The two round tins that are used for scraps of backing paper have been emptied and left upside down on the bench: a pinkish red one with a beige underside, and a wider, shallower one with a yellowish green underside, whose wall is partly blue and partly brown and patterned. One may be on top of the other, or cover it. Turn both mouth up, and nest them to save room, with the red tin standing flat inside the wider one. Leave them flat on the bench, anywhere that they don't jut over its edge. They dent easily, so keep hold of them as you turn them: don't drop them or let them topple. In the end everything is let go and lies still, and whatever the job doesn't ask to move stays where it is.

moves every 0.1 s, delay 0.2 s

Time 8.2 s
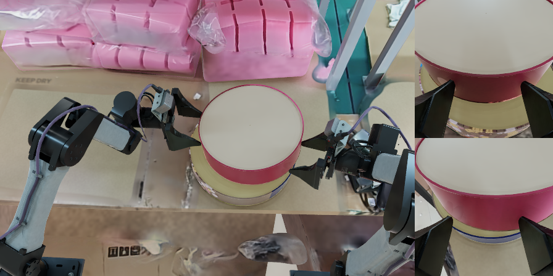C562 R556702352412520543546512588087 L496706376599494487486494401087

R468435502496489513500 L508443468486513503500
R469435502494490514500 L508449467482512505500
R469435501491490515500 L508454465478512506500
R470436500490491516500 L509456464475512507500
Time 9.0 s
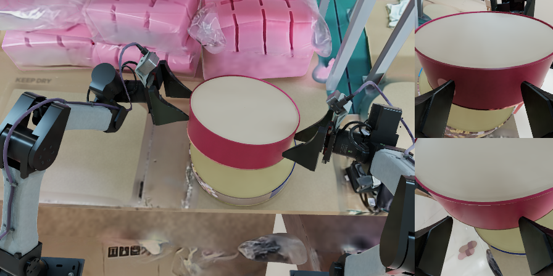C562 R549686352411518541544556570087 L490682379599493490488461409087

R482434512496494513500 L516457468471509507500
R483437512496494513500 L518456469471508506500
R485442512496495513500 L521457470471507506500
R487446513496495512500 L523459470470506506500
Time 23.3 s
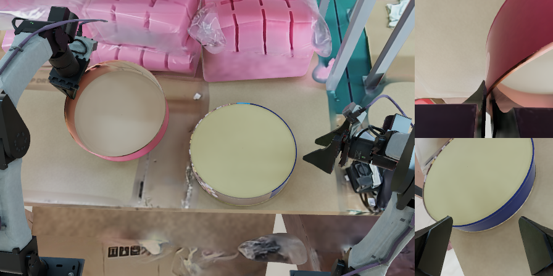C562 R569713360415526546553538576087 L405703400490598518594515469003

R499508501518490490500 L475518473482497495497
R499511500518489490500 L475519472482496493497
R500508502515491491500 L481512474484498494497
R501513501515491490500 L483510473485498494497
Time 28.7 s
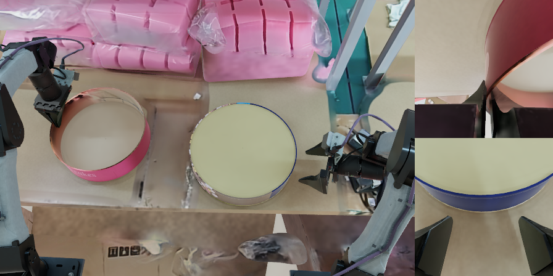C562 R567731356411532532534501594087 L389724391498600493597500476003

L499528496496500500497
L499526496496500500497
L499526496496500500497
L500526496496500500497
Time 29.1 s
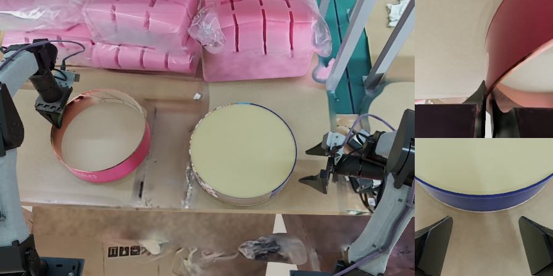C562 R567731356411532532534501594087 L389726391498600493597501476003

L499523496496500500497
L499517496497500500497
L499508498
L500506498
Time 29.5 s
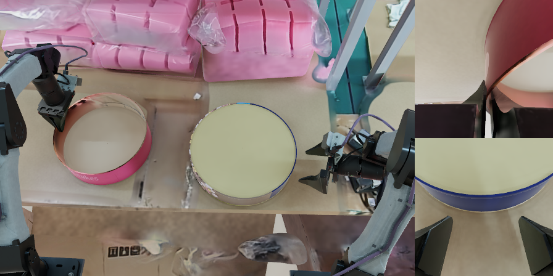C562 R567731356411532532534501594087 L389730391498600491597500476004

L500506498
L500506498499500501540
L500505498499500501540
L499497498499500501540
L499488499499500501540
L499472499499500501540
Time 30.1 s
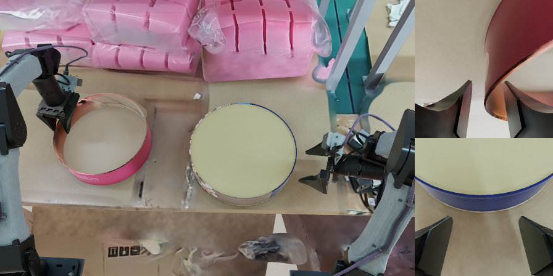C562 R567731356411532532534501594087 L389730390498600491597500476045

L499456499499500501525
L498444500500500501505
L498437498
L509446497502504494500
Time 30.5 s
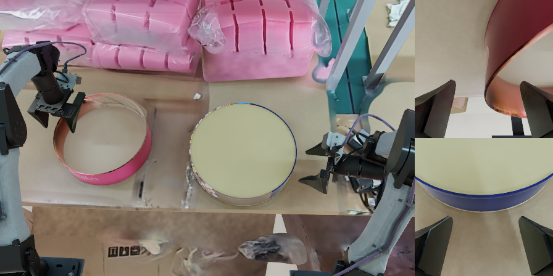C562 R567731356411532532534500594087 L389727391498600490597500476086

L519455498505509488500
L532461499508513482500
L541463501511515479500
L549465502513515478500
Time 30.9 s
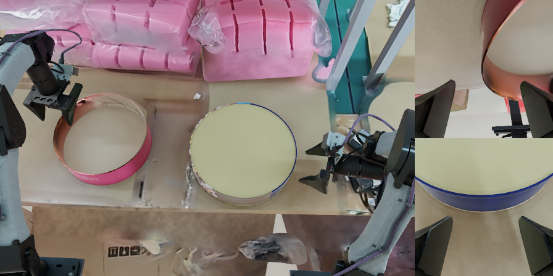C562 R567731356411532532534500594087 L391718391503600491596495474086

L555468506516515478500
L545471509515512482500
L544472510516511482500
L545471510517511482500
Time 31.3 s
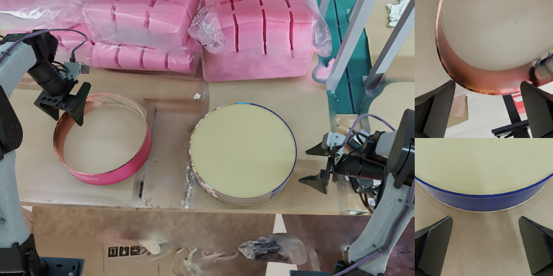C562 R567731356411532532534500594087 L405713388523597494589476461086

L542472507516510483500
L547469507517511482500
L550468507518511481500
L548469506518510482500
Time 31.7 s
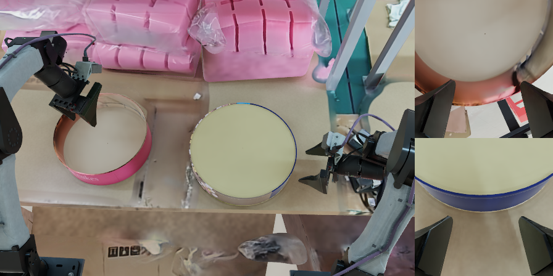C562 R567731356411532532534500594087 L416712387536593497581467452086

L550469505518510481500
L551468504519510481500
L549468504518510481500
L550467503518510480500
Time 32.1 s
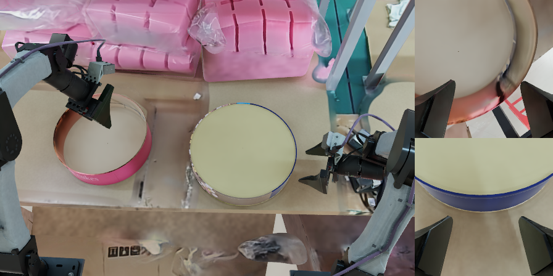C562 R567731356411532532534500594087 L429710384549587500572460443086

L552467502518510479500
L549467502518509480500
L550466500518510479500
L552465500518510478500
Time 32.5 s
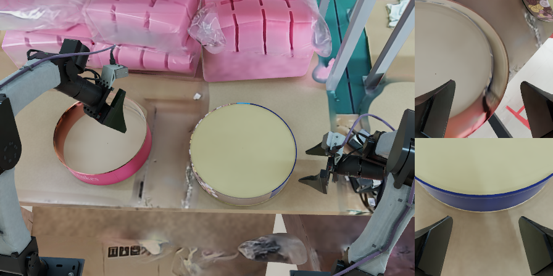C562 R567731356411532532534500594087 L440709380559580501562455435086

L547466500517509479500
L548466499517510478500
L550465497517511476500
L543465499516510478500
